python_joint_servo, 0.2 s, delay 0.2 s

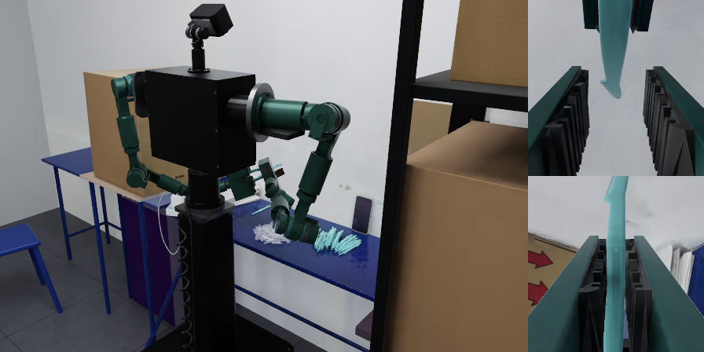R joints -102 106 65 -89 19 0 31, 385 72 272, 77 63 -10, 16 -35 -92, 9. L joints 84 93 -61 -56 2 -48 77, 404 111 259, 64 -69 34, 11 -36 -93, 25. Camera -1037 -1085 920, 72 60 -34, 64 -77 0
right.servo_j([-1.776, 1.845, 1.138, -1.553, 0.334, -0.001, 0.534])
right.gripper.move(0.009)
left.servo_j([1.466, 1.615, -1.059, -0.974, 0.034, -0.846, 1.350])
left.gripper.move(0.025)

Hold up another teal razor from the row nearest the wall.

right.gripper.move(0.004)
left.servo_j([1.435, 1.616, -1.045, -0.973, 0.040, -0.817, 1.340])
left.gripper.move(0.026)
